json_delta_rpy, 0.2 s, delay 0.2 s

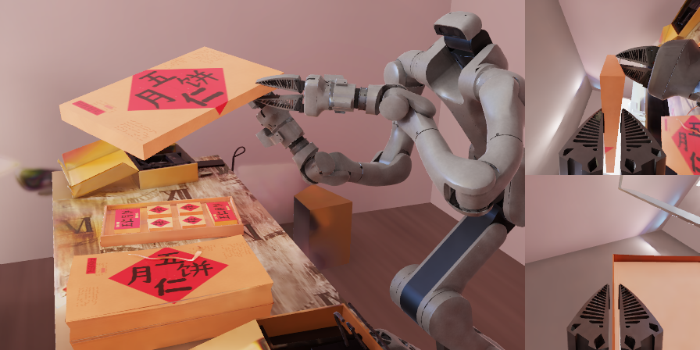R 541 -248 610, 46 -52 72, 85 50 -18, 21. L 545 -85 600, 83 -55 3, -10 -20 -97, 38. Base. Camera 1083 1325 919, -34 -88 -34, -93 36 0

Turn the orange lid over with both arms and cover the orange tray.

{"right": {"position": {"x": -1.2, "y": -0.8, "z": 1.1}, "rotation": {"roll": 0.1, "pitch": -0.2, "yaw": -0.1}, "grip": 0.18}, "left": {"position": {"x": 0.1, "y": 0.0, "z": -0.1}, "rotation": {"roll": 0.0, "pitch": 0.4, "yaw": -0.1}, "grip": 0.00}}
